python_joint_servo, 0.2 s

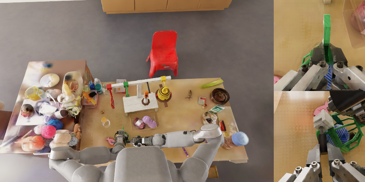R joints -8 48 -84 103 36 -5 3, 270 76 87, 11 75 -65, 99 -5 12, 13. L joints 26 -44 70 -114 -76 -8 -68, 359 121 88, 66 -4 -75, -6 -100 0, 8. Camera 32 10 1451, 46 -1 -89, -4 -100 -1
right.servo_j([-0.141, 0.845, -1.466, 1.794, 0.624, -0.096, 0.046])
right.gripper.move(0.013)
left.servo_j([0.447, -0.771, 1.218, -1.992, -1.318, -0.137, -1.184])
left.gripper.move(0.008)

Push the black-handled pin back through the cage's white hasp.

right.servo_j([-0.156, 0.863, -1.446, 1.786, 0.624, -0.113, 0.043])
right.gripper.move(0.000)
left.servo_j([0.449, -0.769, 1.220, -1.990, -1.323, -0.134, -1.184])
left.gripper.move(0.000)
